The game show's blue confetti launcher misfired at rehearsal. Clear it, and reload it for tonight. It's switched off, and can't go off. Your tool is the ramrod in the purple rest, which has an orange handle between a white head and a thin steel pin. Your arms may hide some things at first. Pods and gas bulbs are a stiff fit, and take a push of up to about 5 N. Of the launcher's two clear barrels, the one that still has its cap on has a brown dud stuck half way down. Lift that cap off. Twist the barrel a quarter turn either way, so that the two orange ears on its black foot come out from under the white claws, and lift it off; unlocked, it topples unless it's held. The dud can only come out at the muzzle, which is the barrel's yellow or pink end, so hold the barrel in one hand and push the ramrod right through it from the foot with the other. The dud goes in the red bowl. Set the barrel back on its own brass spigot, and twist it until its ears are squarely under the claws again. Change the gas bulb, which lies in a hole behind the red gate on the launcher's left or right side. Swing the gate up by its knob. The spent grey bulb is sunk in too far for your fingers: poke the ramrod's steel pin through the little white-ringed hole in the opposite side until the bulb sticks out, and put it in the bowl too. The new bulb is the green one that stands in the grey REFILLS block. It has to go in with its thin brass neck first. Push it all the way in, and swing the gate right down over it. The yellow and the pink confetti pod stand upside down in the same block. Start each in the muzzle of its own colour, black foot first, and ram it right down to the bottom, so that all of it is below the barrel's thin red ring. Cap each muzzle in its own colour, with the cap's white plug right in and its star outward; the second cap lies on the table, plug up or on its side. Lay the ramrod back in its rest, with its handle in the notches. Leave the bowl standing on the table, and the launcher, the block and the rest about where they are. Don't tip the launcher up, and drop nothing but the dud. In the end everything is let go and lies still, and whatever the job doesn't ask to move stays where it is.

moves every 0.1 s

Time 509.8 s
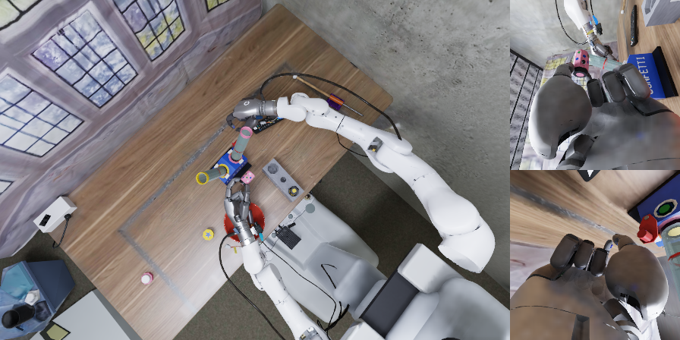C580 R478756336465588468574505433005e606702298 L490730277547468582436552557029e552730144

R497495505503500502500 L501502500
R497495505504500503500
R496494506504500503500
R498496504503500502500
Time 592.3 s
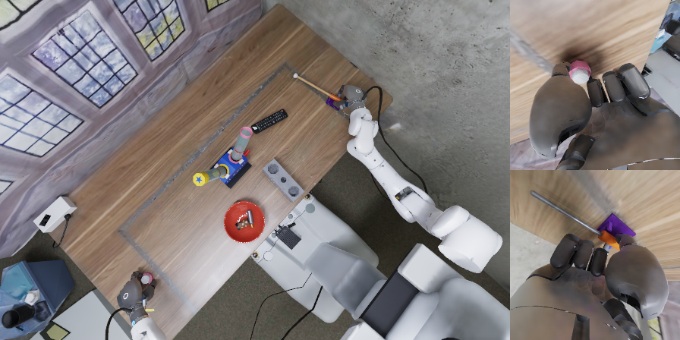C580 R590773377483597516446505416015e636727259 L393777185500600500407500536041e494694123

L500487500
L499486497
L501493495
L502495496
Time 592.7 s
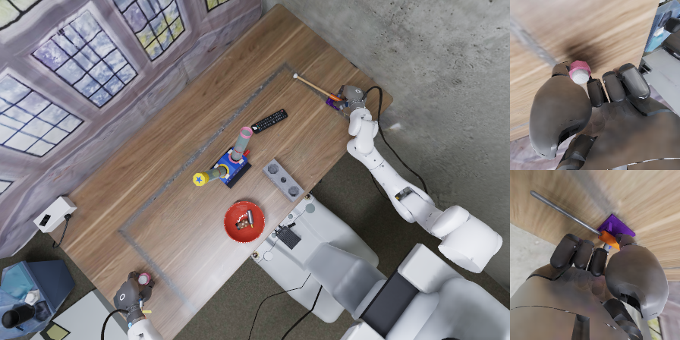C580 R590774377482597516446504416015e636727259 L393772186500600501407499536041e494692122

L502495496
L501494496
L501495496
L501495497
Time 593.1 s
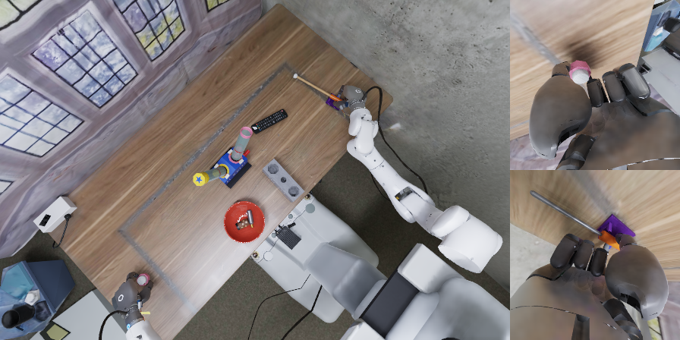C580 R590774377482597516446504416015e636727259 L393769186500600501407500536041e494691120

L501497496
L501499496
L502502496
L502502497
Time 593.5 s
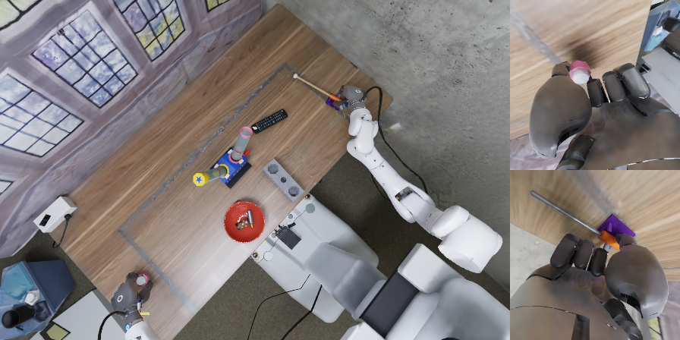C580 R590774377482597516446504416015e636727259 L393768186500600501407499536041e494690120

L501502497
L501502496
L501502497
L501501498
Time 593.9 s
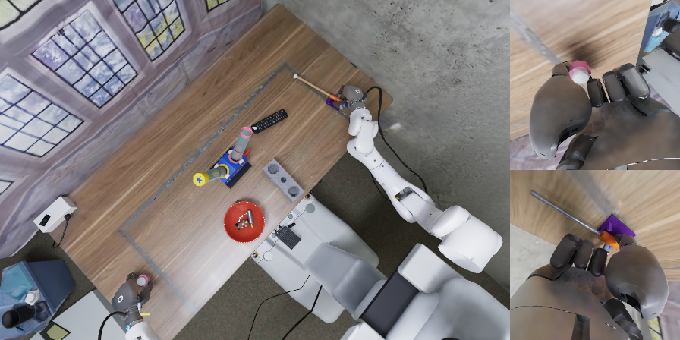C580 R590774377482597516446504416015e636727259 L393768185500600500407500536041e494690120

hold
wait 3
R500500500500500500525 L507498506502499496490
R500500500500500500525 L513495512504498492490
R500500500500500500519 L518493518505498489490
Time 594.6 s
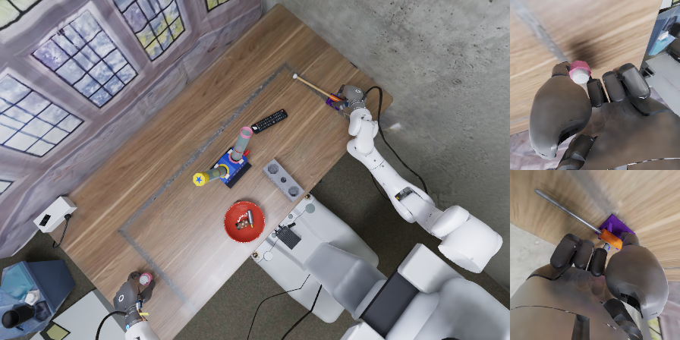C580 R590774377482597516446504416034e637727259 L397767187508600503406507534041e494690120

L520492521506498487490
R502486497 L519489524507498487490
R504472495 L516485525507498488490
R496466491501496501533 L517485525507498488490
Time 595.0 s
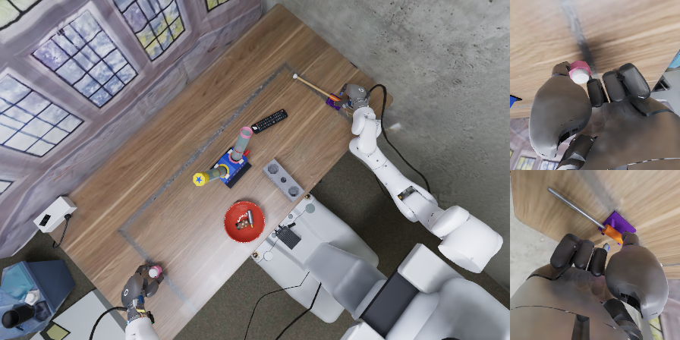C580 R591767376482597516447504416043e639727259 L406765195528595512408523532041e494692121

R488471485501493503533 L517486525507497488490
R483482480500491503517 L518486525507497488490
R480487479500490503500 L518486525507498488490
R478490478500490504500 L518486525507498488490
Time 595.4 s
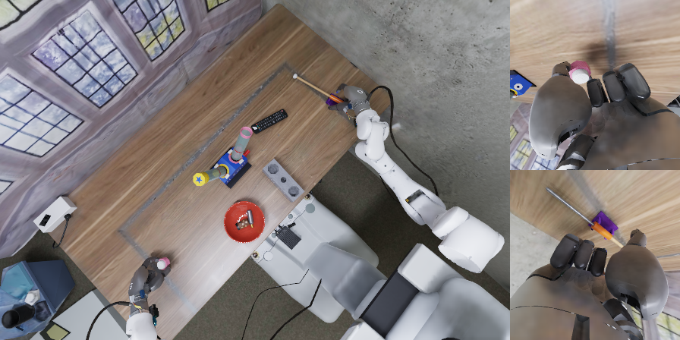C580 R584760368476596513457502410067e644726257 L415762203544587521412537531041e494694123

R478490479500490504500 L517486525507497488490
R479490480500490504500 L518487525507497488490
R479490480500490504500 L519487525508498488490
R480490480500491504500 L519487525508498487490
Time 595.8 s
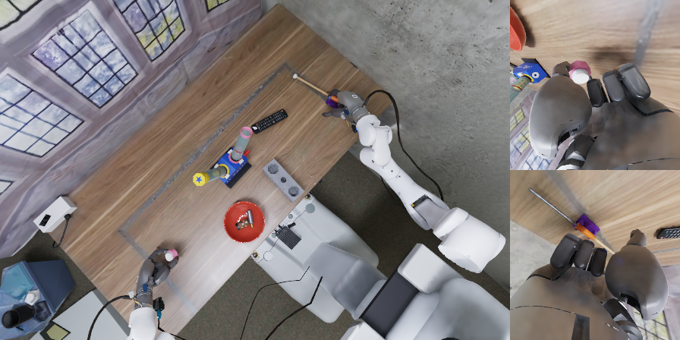C580 R575757360469595509470499405067e648726253 L423758211559575531419550531041e494696126

R479490479500491503500 L518487524507497487490
R478489480501490503500 L518487524507497487490
R477490479500489504500 L519486525507498488490
R479490479500490504500 L519487525507498488490
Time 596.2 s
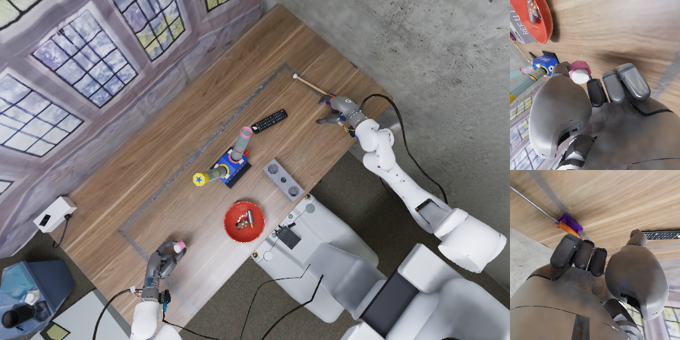C580 R566754352463593504484497401067e651725250 L432755219570560539429562533041e495699128

R480489480500491504500 L519486525507498487490
R479490480500491504500e509496499 L519487524507497487490
R479490480501490504500e509496500 L519487524507497488490
R479490480501490503500 L521488523507498487490
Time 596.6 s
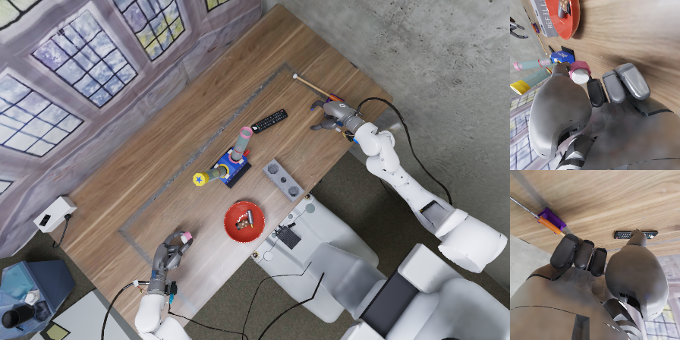C580 R558750344458591499497497400067e654724249 L439750228578542547440571537041e496702131

R479490479500490503500 L523492522506498486490e503506505
R478490479500490503500 L523493522506498486490e504506504
R478491479500490504500 L523494521506498487490
R478491479500490504500 L523494521506498487490
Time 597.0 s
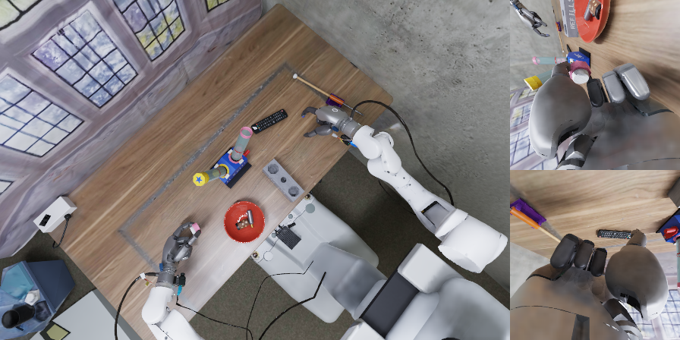C580 R549747335454588492511497401067e655724249 L448746236582522552453578542041e498705133

R478490480500490504500 L523494521506498487490
R478489480500490504500 L522493521506497487490
R478489480501490503500 L523493521506497486490
R477488481501490504500 L523493521506497486490
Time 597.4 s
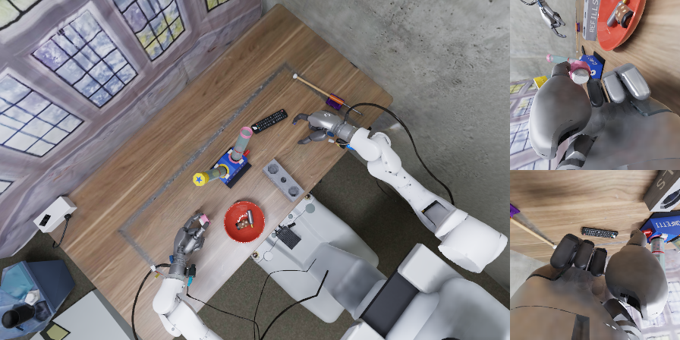C580 R541743327451586485524497403067e655724250 L456743244583501556467582547041e501710135

R476488480500490504500 L523493521506497486490
R477489481500490504500 L523493521506498486490
R477490480500490504500 L523493521506498487490
R477490481501490504500 L522493522506497487490
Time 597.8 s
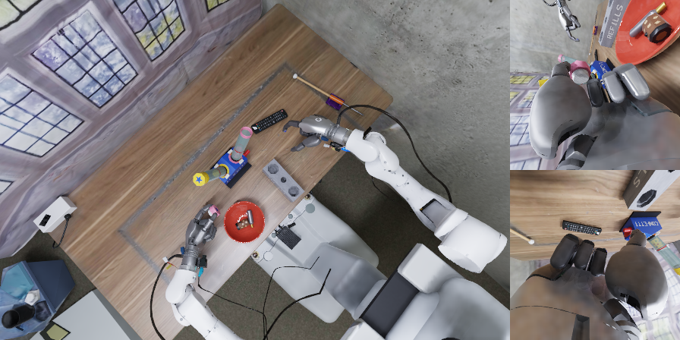C580 R532739319449583478538498407067e653724252 L465740252579481559480582553041e506715139

R477490481501490504500 L523492521507497486490
R477490481500490504500 L524493521507498486490
R477490480500490503500e495499514 L523493521506498486490
R477490480500490503500e494499515 L523493521506497486490
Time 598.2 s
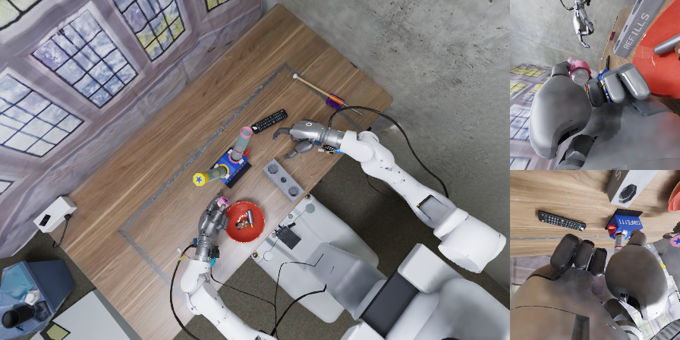C580 R524736311448580470550500413067e651724255 L473737260571461559494580560041e513721143

R476489480501490504500 L523492521506497486490
R476490481501490504500 L523493520506497486490
R476490481500490504500 L522493519506498487490
R477490481500490504500 L520494517505498489490
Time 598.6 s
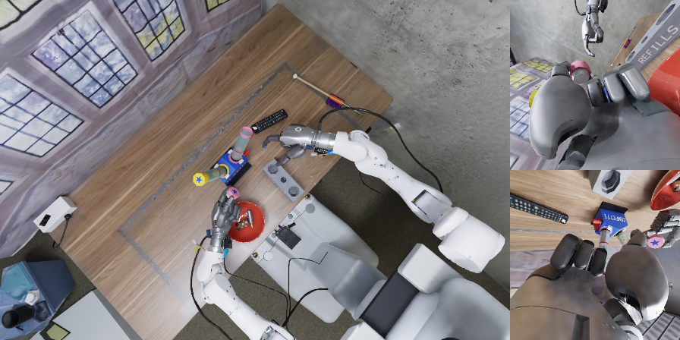C580 R515732303448577463561503421067e647724260 L481734268561445557506575566041e521725148

R477490480500490504500 L517495516504498490490
R477490480500490504500 L515495513504498491490
R477490480501490504500 L513496511503499492490
R478490481501490503500 L510497509503499494490e508503504
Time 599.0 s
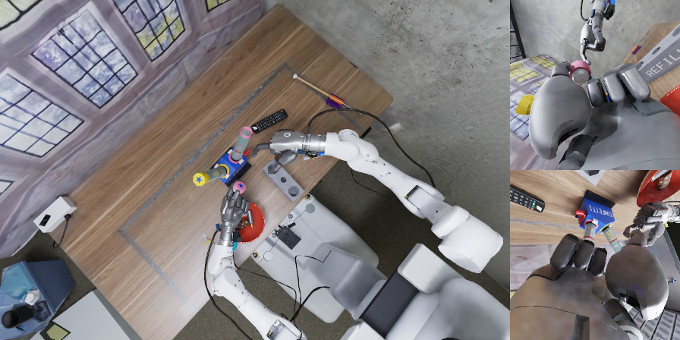C580 R507729295450575456571507430067e642724264 L486731272553435555513570570041e527727151

R478490481500490503500 L509497509502499495490
R481491484500492503500 L509500508501499496490
R483493486500493503500 L509499507502500496490
R490496492500496502500 L506499505
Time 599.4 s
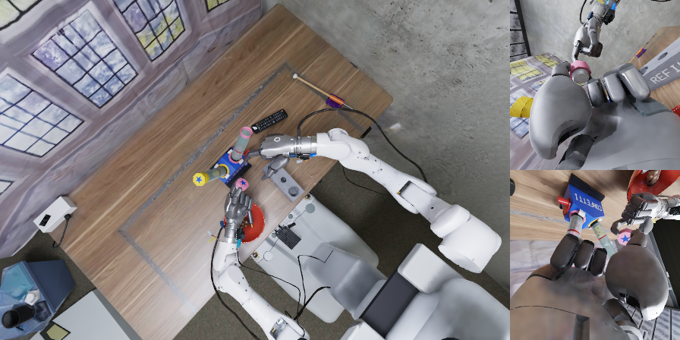C580 R500726289452573451578509438067e637724267 L489731275549431554515568572041e530728152

R491496494501497501500e495497509 L505499504501500498490
R491495493501496501500e494497509 L505498504501500498490
R493496494500497501500 L504499504
R494497495500497501500 L503500503
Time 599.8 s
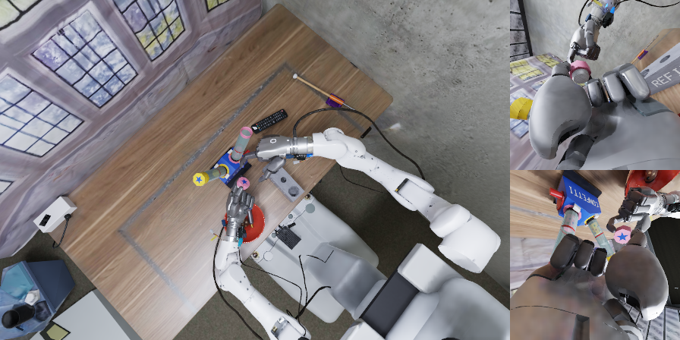C580 R498725287453572449580511441067e635724269 L490730276547430553516566573041e530728153

R494498494500497501500 L502501502
R494497495 L502500502
R495497495500498501500 L502500502
R494496495500497501500 L502500502
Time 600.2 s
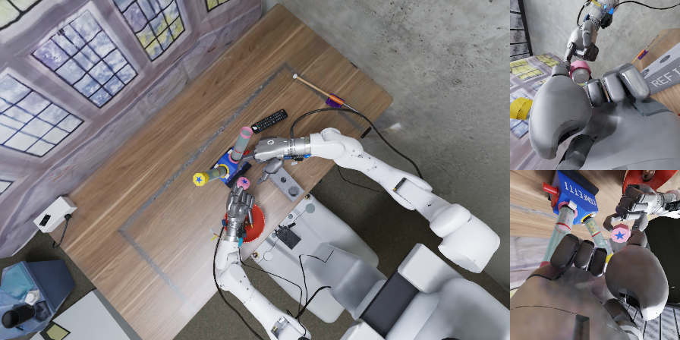C580 R496725285453571448581512443067e633724270 L490730276547430553517567573041e530728153

R494497495 L502500502
R494497496501498501500
R497498497
R498498499
